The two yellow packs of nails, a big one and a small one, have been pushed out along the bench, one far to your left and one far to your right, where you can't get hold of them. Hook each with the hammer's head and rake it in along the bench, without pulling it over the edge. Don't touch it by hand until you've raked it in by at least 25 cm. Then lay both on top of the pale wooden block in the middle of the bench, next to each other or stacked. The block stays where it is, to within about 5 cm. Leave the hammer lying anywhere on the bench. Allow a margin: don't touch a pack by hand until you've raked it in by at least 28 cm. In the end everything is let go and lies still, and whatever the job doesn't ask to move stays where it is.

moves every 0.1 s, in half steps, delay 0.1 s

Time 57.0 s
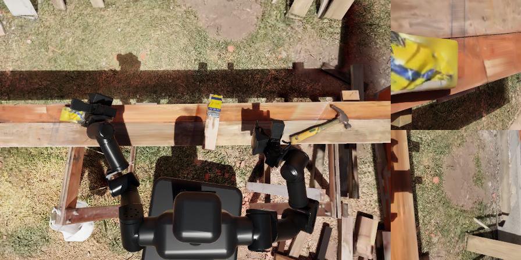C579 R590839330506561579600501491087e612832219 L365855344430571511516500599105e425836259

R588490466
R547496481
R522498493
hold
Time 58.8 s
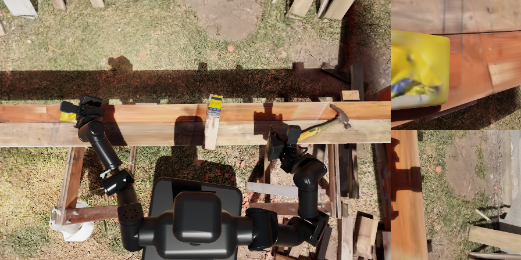C579 R603837325507562579600500491087e616828211 L350868345434574510514500599105e420831262

L498504501500500500460
L500500500500500500460
L500500500500500500460
L500500500498500501460
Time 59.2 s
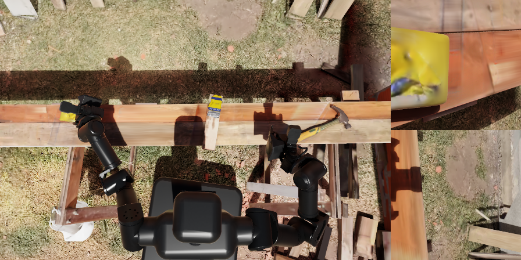C579 R603837325507562579600500491087e616828211 L350869345434574510514499599073e419831262

L500500500498500501460
L500500500500500500460
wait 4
L504484499499500503490
L509468499502502506490
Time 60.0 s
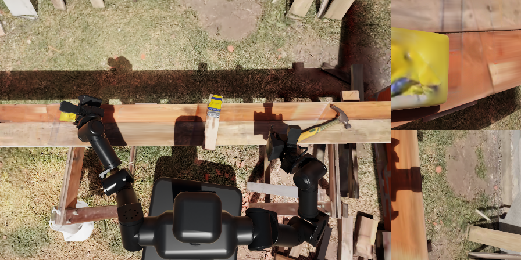C579 R603837325507562579600500491087e616828211 L350869345434574509514500599073e420831262

L529446500505508511490
L547434498505514516490
L579440496505524516490
L597448492505528516490
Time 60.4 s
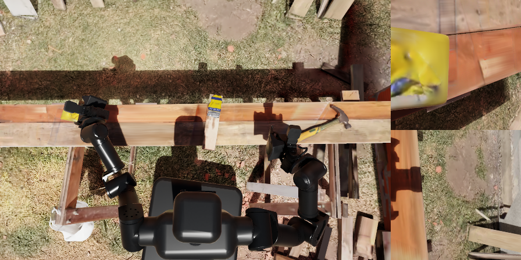C579 R603837325507562579600500491087e616828211 L357860343430569515521501598073e423836258

L615462489506532513490e555548450
L623470487505536508490e557544451
L631480484503538505490
L631484481502536503490
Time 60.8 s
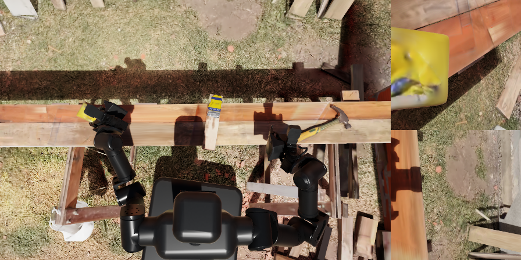C579 R603837325507562579600500491087e616828211 L381855341431564533544501590073e432845248

L637490483503538501490
L638490484502538499490
L635490484500538500490
L638492484502540499490
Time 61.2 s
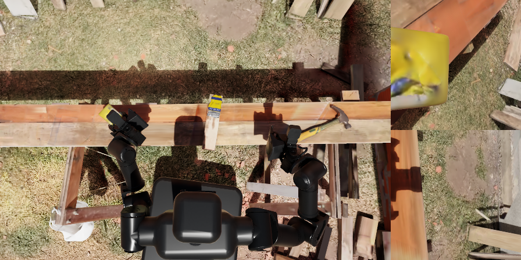C579 R603837325507562579600500491087e616828211 L408854337442564550566501575073e440850238

L638492481502540499490
L640492480502538499490
L641492482502538499490e504506476
L642492484502540499490e494504483
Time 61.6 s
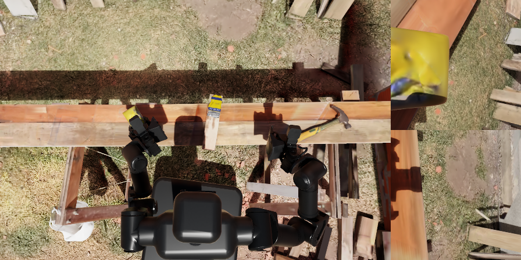C579 R603837325507562579600500491087e616828211 L435854333458565564584501554073e445852232

L639494483501540502490
L641494482500540500490
L643494481501540497490
L643492481501538497490e502498513
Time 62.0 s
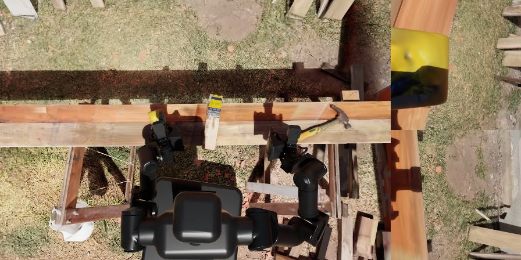C579 R603837325507562579600500491087e616828211 L463854329477566572596501529073e446853230

L643490481502538499490e496496524
L642490484503540501490
L639494483499540498490
L637496483497538499490
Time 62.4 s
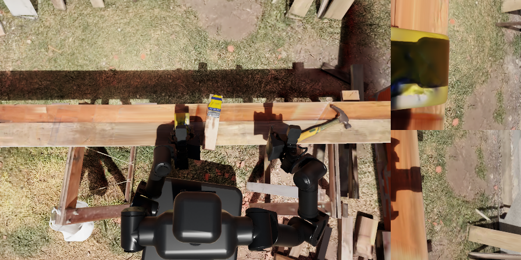C579 R603837325507562579600500491087e616828211 L491854325498566575600501503073e447852233

L626498485494534499490e513484553
L621502483493534500490e504478564
L592512490492526503490
L569522493491520504490
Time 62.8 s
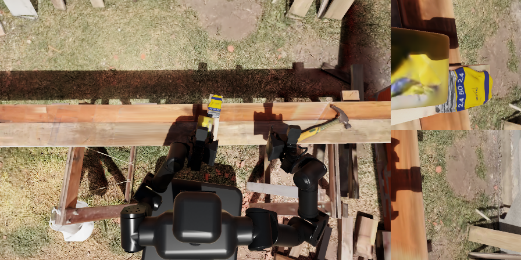C579 R603837325507562579600500491087e616828211 L515855321515570570598500479073e451849242

L543524496491512501490e492484536
L526522500494506502490e479488530
L508518505
L506512501
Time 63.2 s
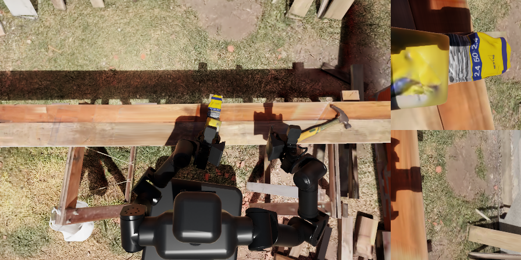C579 R603837325507562579600500491087e616828211 L522861320519575564596500472073e450847248

L504502502
Le484494513
Le484494513
hold
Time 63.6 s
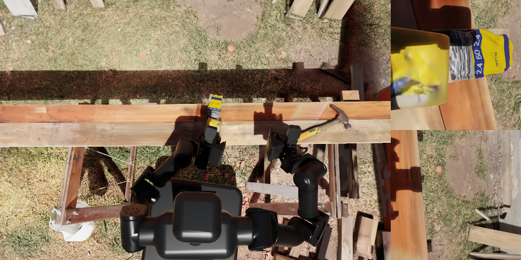C579 R603837325507562579600500491087e616828211 L523862320519574564596500472073e448846249

hold
L500500500500500500534
L500500500500500500534
L500500500500500500530
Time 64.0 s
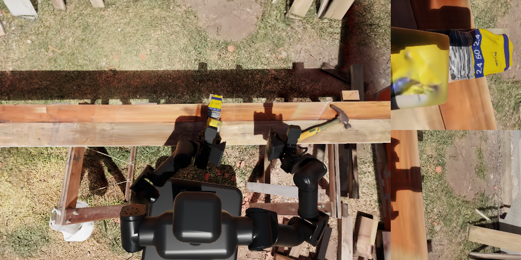C579 R603837325507562579600500491087e616828211 L523862320519574564596500472084e447846249

L500500500500500500512
hold
hold
hold
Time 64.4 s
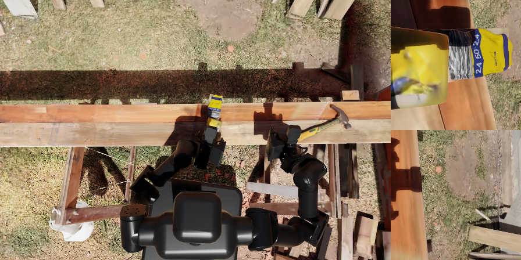C579 R603837325507562579600500491087e616828211 L523862320519574564596500472106e447846249

hold
L497482492508500497500
L494464483517500494500
L495446470525502491500
L495440463529502490500e453508478
L496442464528502491500e457504482
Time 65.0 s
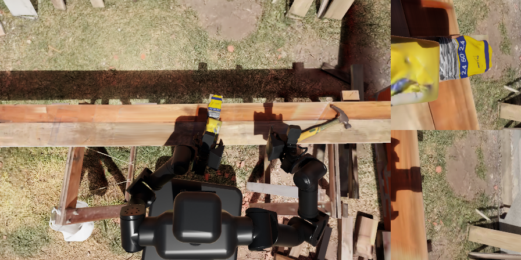C579 R603837325507562579600500491087e616828211 L521854317521564574596500472106e443847246

L495452467524502494500
L499472479511502495500
L502492489
hold
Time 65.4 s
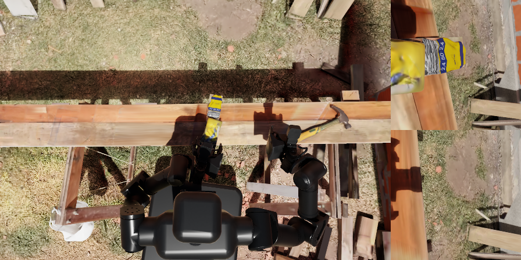C579 R603837325507562579600500491087e616828211 L520846312525553581596500471106e437848243

hold
hold
hold
hold
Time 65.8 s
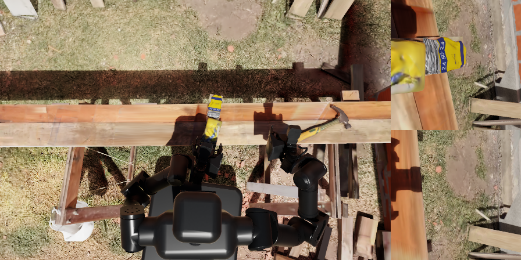C579 R603837325507562579600500491087e616828211 L521846312525553581596500471106e437848243

hold
hold
hold
hold
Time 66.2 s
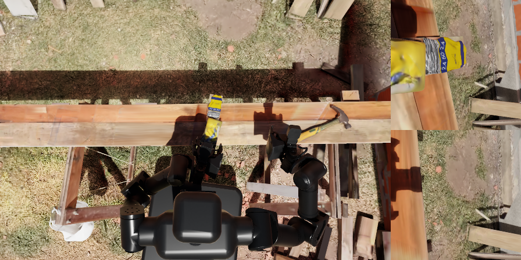C579 R603837325507562579600500491087e616828211 L521846312525553581596500471106e437848243

hold
hold
hold
hold
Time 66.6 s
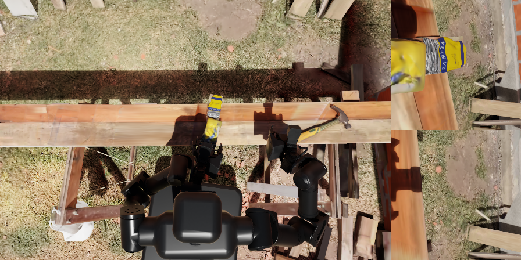C579 R603837325507562579600500491087e616828211 L521846312525553581596500471106e437848243

done
